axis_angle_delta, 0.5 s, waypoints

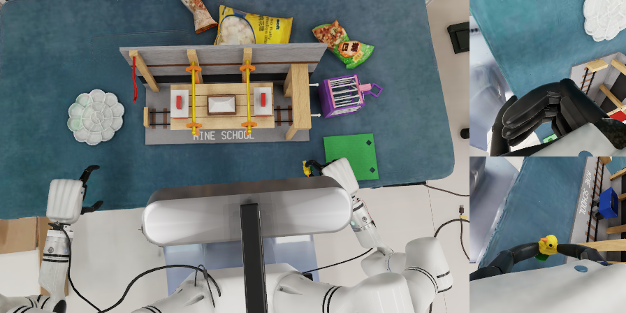R 294 -218 63, 35 64 -68, 78 21 59, 22, tips 2 101 117, -13 123 146, -18 70 92, -34 75 80, -51 77 69. L 299 355 141, 30 -50 -81, 91 -10 39, 88, tips 2 77 136, 15 155 146, 20 69 88, 37 74 78, 53 78 69. Camera 193 3 1127, 15 -1 -99, -10 -100 0

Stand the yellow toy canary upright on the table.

right position: 0.0 -0.7 -1.5; rotation: 0.81 0.43 -0.39 21.0; gripper: 1.3; thumb: 0.0 0.0 0.0; index: 0.0 0.1 0.0
left position: 0.0 0.1 0.0; rotation: 0.91 0.40 -0.13 0.6; gripper: 9.4; thumb: 0.0 0.0 0.0; index: 0.0 -0.1 0.0
